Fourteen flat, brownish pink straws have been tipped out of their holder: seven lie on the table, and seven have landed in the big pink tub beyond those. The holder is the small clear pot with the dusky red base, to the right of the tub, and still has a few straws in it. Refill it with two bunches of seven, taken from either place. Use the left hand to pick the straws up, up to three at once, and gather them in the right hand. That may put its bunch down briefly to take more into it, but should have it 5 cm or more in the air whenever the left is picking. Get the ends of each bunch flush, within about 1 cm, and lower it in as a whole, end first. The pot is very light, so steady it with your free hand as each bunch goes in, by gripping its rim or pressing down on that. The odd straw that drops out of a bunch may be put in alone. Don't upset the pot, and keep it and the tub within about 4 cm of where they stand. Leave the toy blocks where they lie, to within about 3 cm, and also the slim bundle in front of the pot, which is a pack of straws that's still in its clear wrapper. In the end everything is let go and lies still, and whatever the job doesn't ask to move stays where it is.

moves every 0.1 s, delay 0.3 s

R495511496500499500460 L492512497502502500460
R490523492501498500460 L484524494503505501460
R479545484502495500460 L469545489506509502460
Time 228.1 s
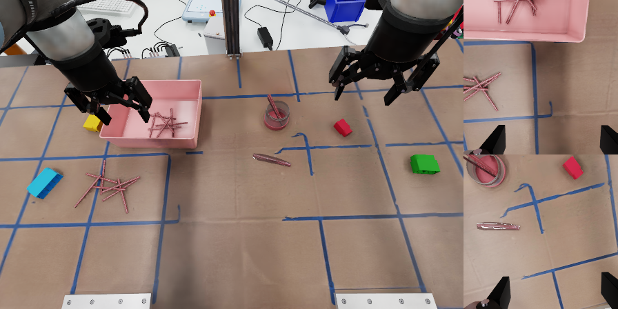C565 R559592319501600492598497480087 L438602317507598484600493499087

R470563477503493501490 L456563484509513503490
R463578472503492501460 L447578480511516503460
R459588468503491501460 L441587477513518503461
R457593466503491501468 L434585473512519503468
R456595464504491501468 L428580471511519503468
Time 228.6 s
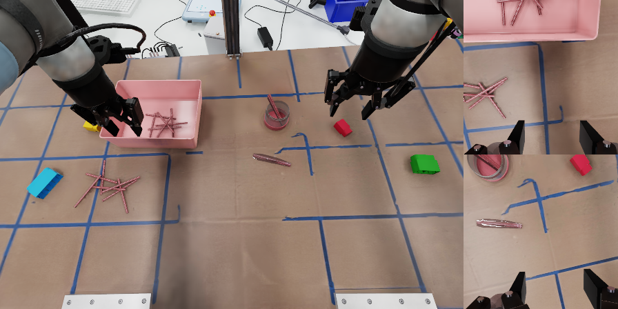C565 R554604315501600493599498484047 L430614314504599488599495490047

R455595464504490501479 L418567466507520502483
R455595464504490501493 L410555463505520501500
R458590466503491501500 L404546460503520501500
R461584468503491501500 L401540459502520500500
R469567474502493500500 L404535460501519500500
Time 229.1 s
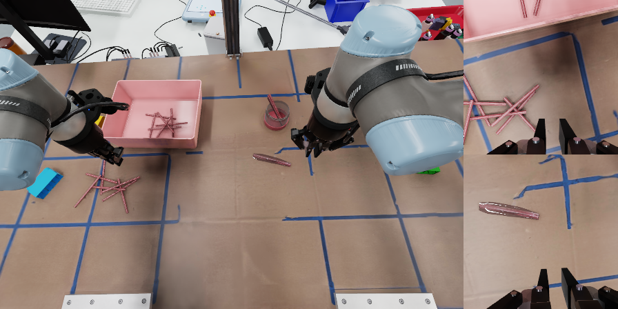C565 R541632305500600497600499494015 L408638305501600499595499470015

R476552480502495500500 L409532462500518500500
R484534486501497500500 L427525469500514500500
R491520492 L442520475500511500500
R495511496 L462513484500507500500
R498506498 L477508490500504500500
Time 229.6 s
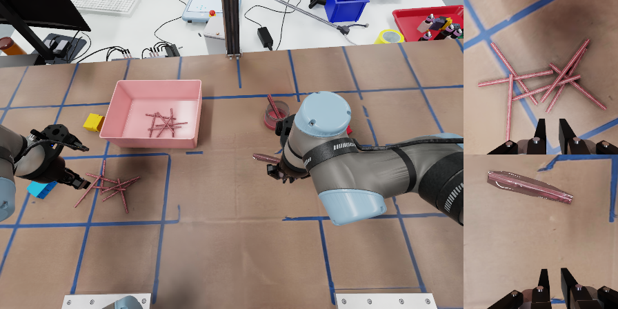C565 R531653297500600499600500502015 L380649294500600500588499452015

R499503499 L488504495
L494502497
L497501499
hold
hold
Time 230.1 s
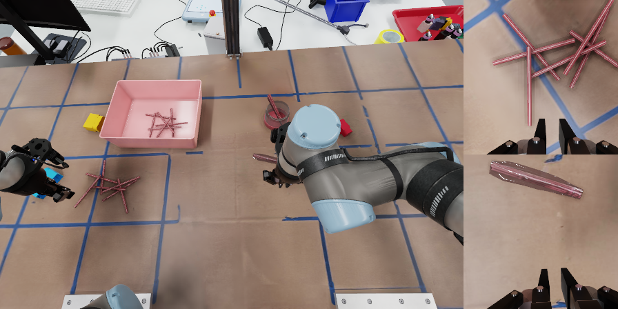C565 R530656296500600500600500502015 L371652290500600500585499447015

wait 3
L497509502
L493518503
L486532504
L480544505
L480543505
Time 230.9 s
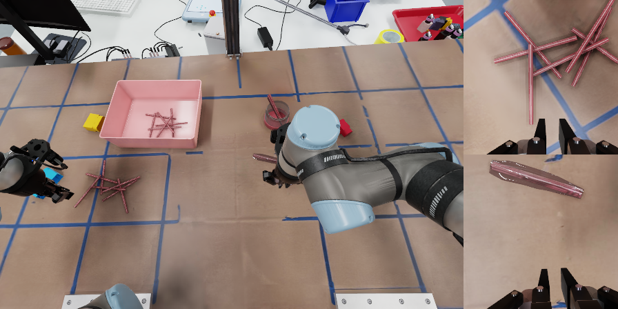C565 R529656296500600500600500502015 L370654290500600500585499447015

L482538504
L487526503
L492516501
L496509501
L498504500
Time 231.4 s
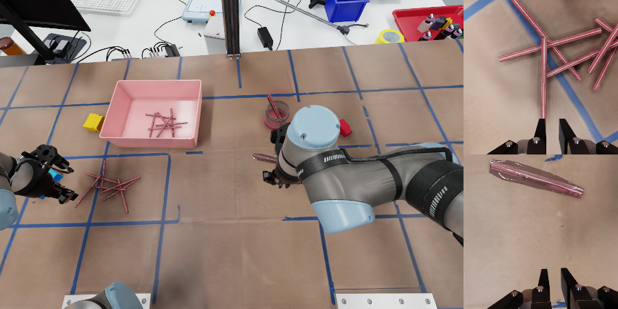C565 R529656296500600500600500502015 L365665292500600500585499447015

L499502500
hold
hold
hold
hold
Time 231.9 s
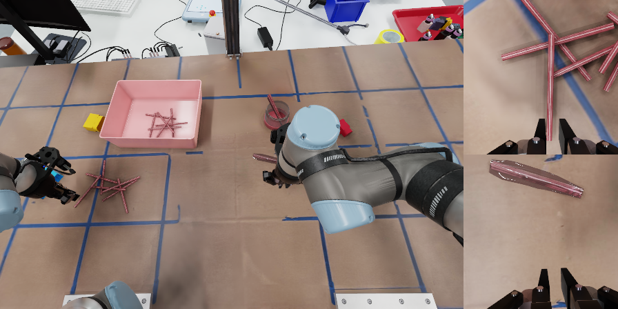C565 R529656296500600500600500502015 L364667292500600500585499447015

L500504500
L500509500
L500515500
L500519500
L500519500
L500518500
L500514500
L500511500
L500507500
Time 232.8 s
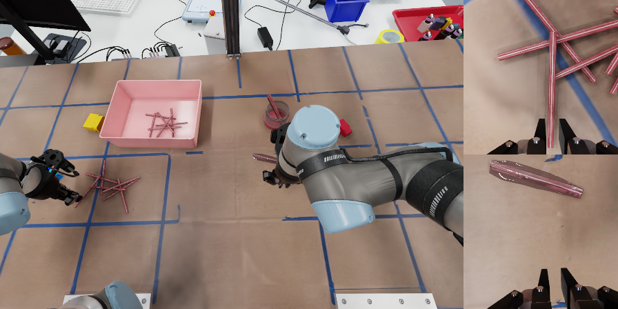C565 R529656296500600500600500502015 L363672292500600500585499447015

L500504500
L500502500
hold
hold
L500500500500500500488
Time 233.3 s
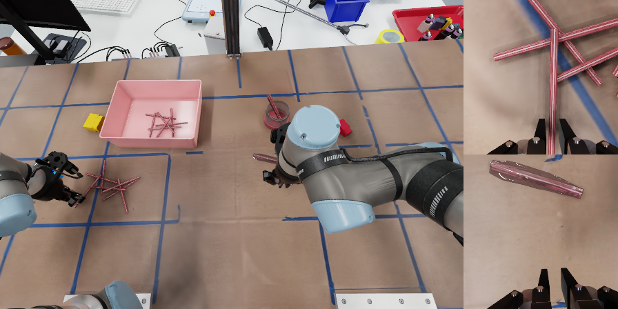C565 R529656296500600500600500502015 L363675292500600500585499447015

L500500500500500500488
L500500500500500500488
hold
L500495500
L500491500
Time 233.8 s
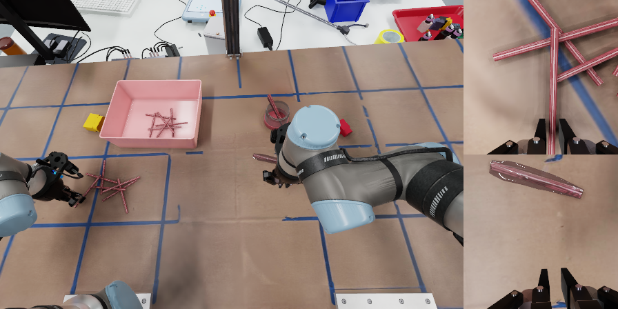C565 R529656296500600500600500502015 L363675292500600500585499447005

L500478500
L500465501
L499461501
L499461501
L500471501
